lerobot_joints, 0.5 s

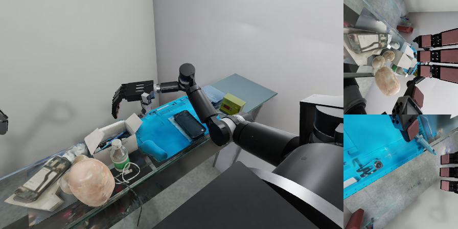R joints 155 -81 -86 -47 -103 -73 113, 722 -244 37, -37 82 -43, 91 22 -36, 95, tips -31 89 163, 15 190 211, 11 215 186, 11 234 156. L joints 7 52 146 82 23 25 41, 588 174 282, -59 -78 19, -74 62 26, 40, tips -21 -99 156, -32 -139 155, -37 -159 131, -36 -177 103. Torso joints 166. Base. Head -36 41. Camera 96 -37 595, 61 -44 -66, -58 -82 0
{"right_j1.pos": 154.7, "right_j2.pos": -81.3, "right_j3.pos": -85.8, "right_j4.pos": -46.9, "right_j5.pos": -103.2, "right_j6.pos": -72.7, "right_j7.pos": 112.9, "right_grip.pos": 81, "right_thumb_x.pos": -31.3, "right_thumb_y.pos": 88.8, "right_thumb_z.pos": 162.8, "right_index_x.pos": 14.6, "right_index_y.pos": 190.0, "right_index_z.pos": 211.2, "right_middle_x.pos": 10.8, "right_middle_y.pos": 214.6, "right_middle_z.pos": 186.0, "right_ring_x.pos": 11.3, "right_ring_y.pos": 233.8, "right_ring_z.pos": 155.8, "left_j1.pos": 7.0, "left_j2.pos": 51.8, "left_j3.pos": 145.7, "left_j4.pos": 81.8, "left_j5.pos": 22.8, "left_j6.pos": 25.5, "left_j7.pos": 40.8, "left_grip.pos": 33, "left_thumb_x.pos": -20.6, "left_thumb_y.pos": -99.3, "left_thumb_z.pos": 155.6, "left_index_x.pos": -32.3, "left_index_y.pos": -138.6, "left_index_z.pos": 155.3, "left_middle_x.pos": -37.0, "left_middle_y.pos": -159.2, "left_middle_z.pos": 131.0, "left_ring_x.pos": -36.3, "left_ring_y.pos": -176.7, "left_ring_z.pos": 103.4, "t1.pos": 165.7, "forward.pos": 0.0, "left.pos": 0.0, "turn_left.pos": 0.0, "pan.pos": -36.2, "tilt.pos": 41.3}

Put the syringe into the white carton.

{"right_j1.pos": 154.0, "right_j2.pos": -81.5, "right_j3.pos": -85.7, "right_j4.pos": -47.5, "right_j5.pos": -103.2, "right_j6.pos": -72.5, "right_j7.pos": 112.8, "right_grip.pos": 81, "right_thumb_x.pos": -30.5, "right_thumb_y.pos": 89.0, "right_thumb_z.pos": 162.9, "right_index_x.pos": 14.1, "right_index_y.pos": 189.9, "right_index_z.pos": 211.0, "right_middle_x.pos": 10.9, "right_middle_y.pos": 214.6, "right_middle_z.pos": 186.0, "right_ring_x.pos": 11.3, "right_ring_y.pos": 233.7, "right_ring_z.pos": 155.7, "left_j1.pos": 7.0, "left_j2.pos": 51.8, "left_j3.pos": 145.7, "left_j4.pos": 81.8, "left_j5.pos": 22.8, "left_j6.pos": 25.5, "left_j7.pos": 40.8, "left_grip.pos": 32, "left_thumb_x.pos": -19.9, "left_thumb_y.pos": -99.4, "left_thumb_z.pos": 155.8, "left_index_x.pos": -32.4, "left_index_y.pos": -138.6, "left_index_z.pos": 155.3, "left_middle_x.pos": -36.7, "left_middle_y.pos": -159.9, "left_middle_z.pos": 131.5, "left_ring_x.pos": -36.4, "left_ring_y.pos": -176.5, "left_ring_z.pos": 103.3, "t1.pos": 165.7, "forward.pos": 0.0, "left.pos": 0.0, "turn_left.pos": 0.0, "pan.pos": -36.2, "tilt.pos": 41.4}
